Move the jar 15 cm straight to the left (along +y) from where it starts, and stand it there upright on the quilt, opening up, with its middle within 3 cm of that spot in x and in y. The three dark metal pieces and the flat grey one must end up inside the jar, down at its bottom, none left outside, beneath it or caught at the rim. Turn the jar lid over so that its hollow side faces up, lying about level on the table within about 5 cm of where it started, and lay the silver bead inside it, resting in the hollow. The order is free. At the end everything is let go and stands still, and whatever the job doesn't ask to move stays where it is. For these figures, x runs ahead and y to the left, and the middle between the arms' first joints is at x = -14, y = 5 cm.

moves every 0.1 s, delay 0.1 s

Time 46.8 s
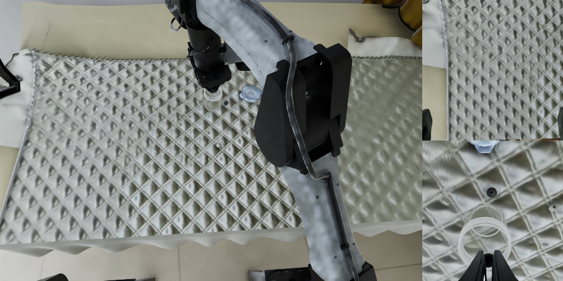C564 R503625344513599504531500405008 L425571301498589545600499506098

R504494507504500498500
R504494505504500498500
R504492505504500498500
R505492505503500498500
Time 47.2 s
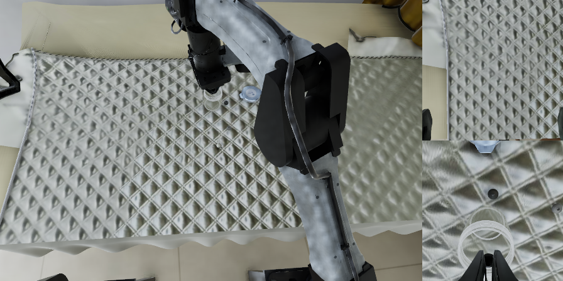C564 R503627345513599505531500405008 L425571301498589545600499506098

R504491504503500498500
R503491503
R502492502
R501493501
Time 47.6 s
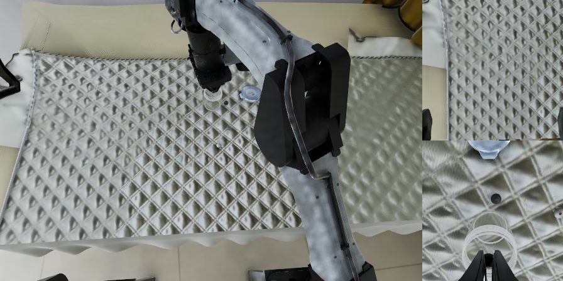C564 R503626346516599507531502405008 L425571301498589545600499506098

R501495500
R501496500
R500498499
R500498499
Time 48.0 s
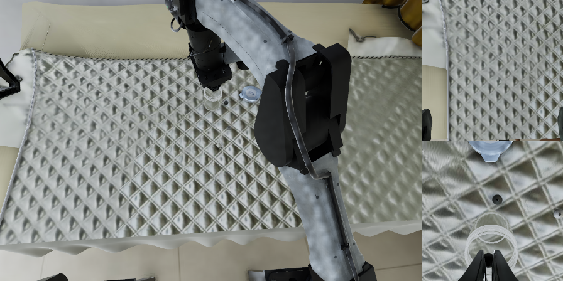C564 R504625346516598507531502405008 L425571301498589545600499506098

R500498500
R500498500
hold
hold
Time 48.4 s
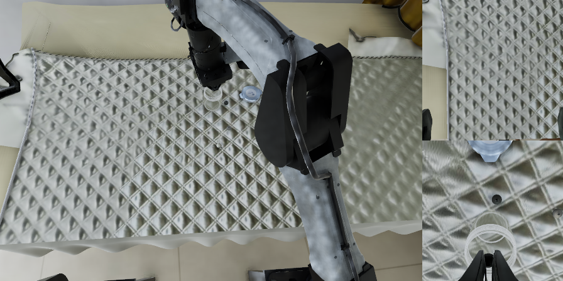C564 R504624346516598508531503405008 L425571301498589545600499506098

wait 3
R500507500
R500512501
R500516501
R499517502
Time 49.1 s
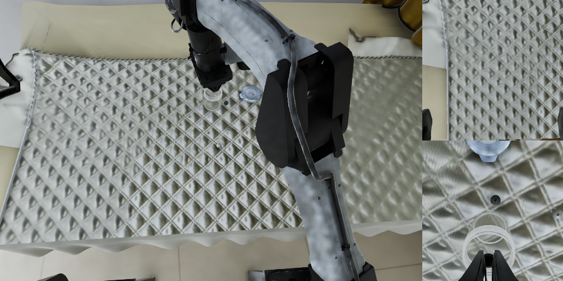C564 R504626345516598507531502405008 L425571301498589545600499506098

R498513503
R497509503
R498505503
R498504502
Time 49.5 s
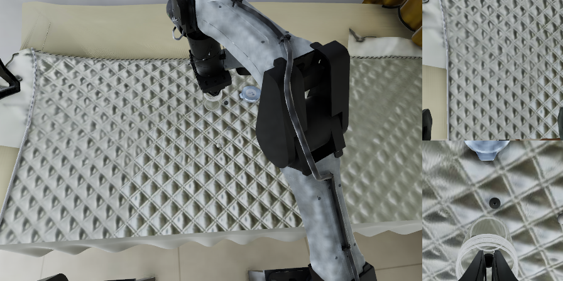C564 R504630345516598507531502405008 L425571301498589545600499506098

R499502502501500501505
R499502502501500501505
R499502501
R499503500
